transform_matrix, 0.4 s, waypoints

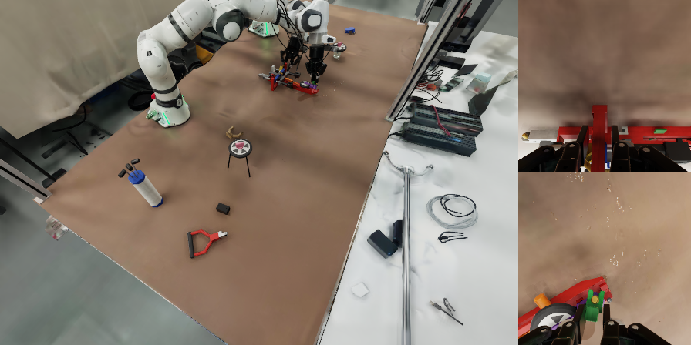R 547 9 77, 22 -33 -92, 87 -36 34, 23. L 339 91 42, 0 -70 -71, 100 0 0, 27. Camera 855 -1124 852, -29 49 -82, 87 49 -2
right matrix: 0.440 0.870 0.224 0.547 0.875 -0.359 -0.325 0.009 -0.203 0.339 -0.919 0.077; gripper: 0.023
left matrix: -0.001 1.000 0.001 0.339 0.709 0.001 -0.705 0.091 -0.705 0.000 -0.709 0.042; gripper: 0.027

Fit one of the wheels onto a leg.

right matrix: 0.263 0.841 0.472 0.462 0.911 -0.055 -0.410 0.028 -0.319 0.538 -0.781 0.125; gripper: 0.024
left matrix: 0.117 0.993 -0.003 0.378 0.810 -0.097 -0.579 0.181 -0.575 0.065 -0.816 0.092; gripper: 0.033
